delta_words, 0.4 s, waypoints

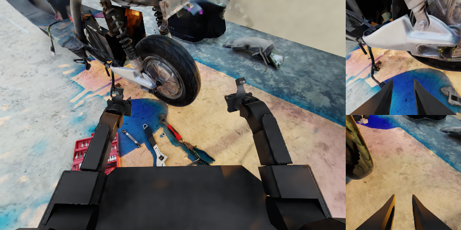R 266 498 388, -15 57 80, 97 -9 24, 26. L -229 512 392, 6 35 93, 97 21 -14, 33. Base. Camera 785, 0 87 50, 100 0 0

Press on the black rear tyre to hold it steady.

R left 42 up 44 away 10 tipaway 2 ccw 15 tipleft 4 open 1 L right 22 down 18 near 5 tipaway 9 cw 13 tipleft 3 close 1 B500500500
